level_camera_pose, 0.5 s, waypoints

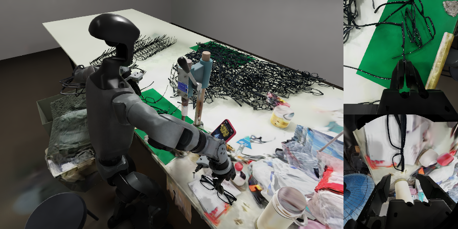R 180 586 332, 34 93 -11, 69 -17 70, 59. L -176 589 859, 50 83 -26, -52 5 -85, 3. Camera 665, 0 65 76, 100 0 0
R545647333534593489569483570059 L456647465550583474448505415003

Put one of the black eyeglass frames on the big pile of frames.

R545647333534593489569483570060 L460637464551581473448504415000
